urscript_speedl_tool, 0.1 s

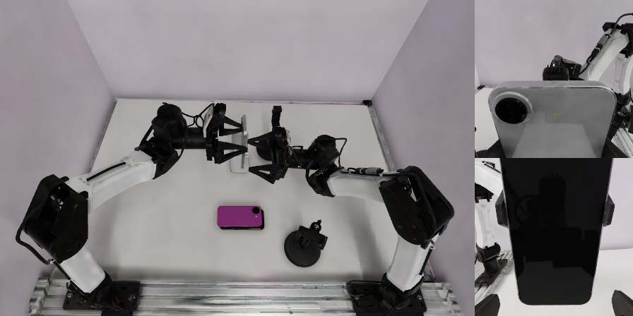R 52 636 428, -99 -10 1, 0 8 100, 94. L 19 569 435, 100 2 2, 2 -9 -100, 71. Camera 888, 1 84 55, 100 -1 0

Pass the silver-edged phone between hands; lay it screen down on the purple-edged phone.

speedl(in_tool([0.040, -0.022, -0.108, -0.36, 0.16, 0.44]), a=5) # right
rq_move(2) # right
speedl(in_tool([-0.058, 0.011, 0.017, 0.06, -0.29, 0.00]), a=5) # left
rq_move(175) # left
